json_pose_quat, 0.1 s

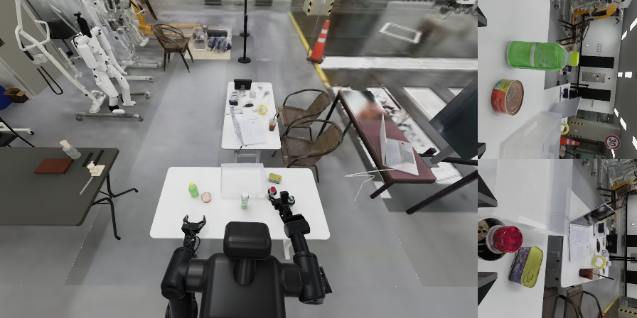R 528 -221 145, 89 16 -42, 18 -98 0, 68. L 398 304 76, 100 -3 -9, -3 -100 9, 107. Camera -85 22 1290, 62 1 -78, 3 -100 1
{"right": {"position": [0.528, -0.221, 0.145], "rotation": [0.048, -0.840, -0.076, -0.535], "gripper": 0.068}, "left": {"position": [0.398, 0.304, 0.076], "rotation": [0.043, 0.739, 0.022, 0.672], "gripper": 0.107}}

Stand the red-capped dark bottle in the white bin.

{"right": {"position": [0.555, -0.216, 0.136], "rotation": [0.049, -0.839, -0.076, -0.536]}}
